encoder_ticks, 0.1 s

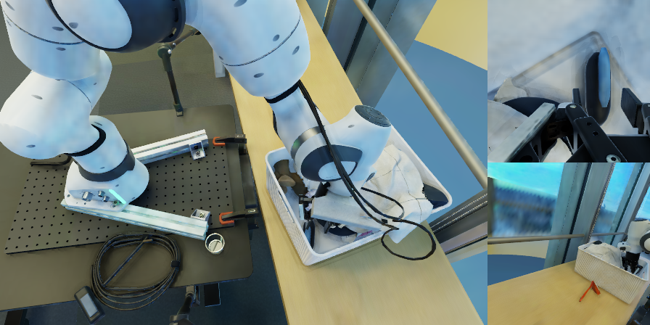R joints -16 28 1 -123 -29 144 -64, 512 -177 75, -14 -26 -96, -96 27 7, 45. Camera 304 -404 788, 4 52 -85, 100 -8 0
1868,2366,2064,653,1716,3682,1315,45

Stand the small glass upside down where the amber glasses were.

1869,2275,2085,653,1779,3566,1294,44
